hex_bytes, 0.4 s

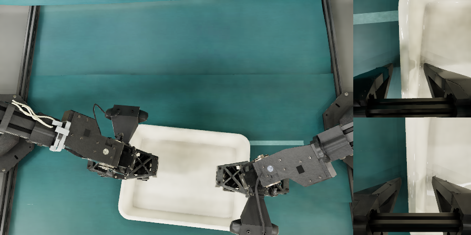R 146 761 59, 0 100 -1, -99 0 11, 44. L -128 767 93, 0 100 0, 100 0 -9, 44. Camera 787, -1 96 28, 100 2 0

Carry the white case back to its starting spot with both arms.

80B8097FF7FF80F7FFFFF8087FD7FF80F8027F8FFF
